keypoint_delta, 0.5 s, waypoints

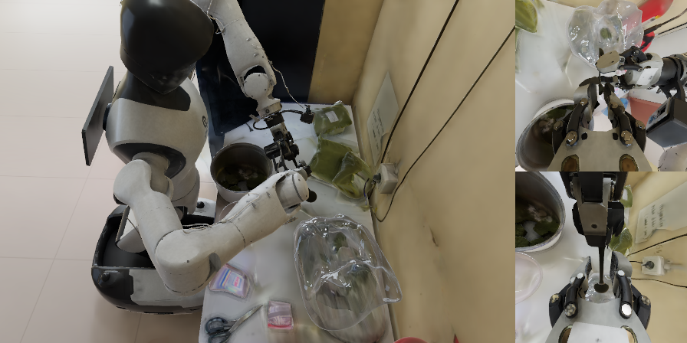R 137 880 652, 23 61 76, 87 -48 12, 34. L 112 847 682, 42 64 -64, -23 -61 -76, 8. Camera 1147, 0 81 59, 100 -1 0

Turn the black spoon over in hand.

R478442427502498500502498500 L500500500502505507498495494
